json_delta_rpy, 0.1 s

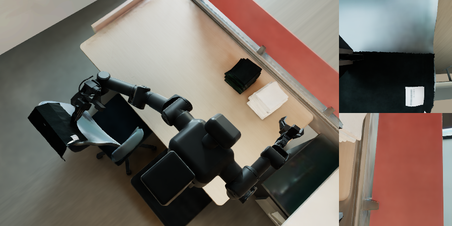R 570 -216 223, 95 15 -26, 16 -99 0, 107. L -408 636 271, -89 -21 -40, -41 3 91, 9. Camera -305 -84 1805, 21 24 -95, 76 -65 0

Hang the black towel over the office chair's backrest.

{"left": {"grip": 0.42}}
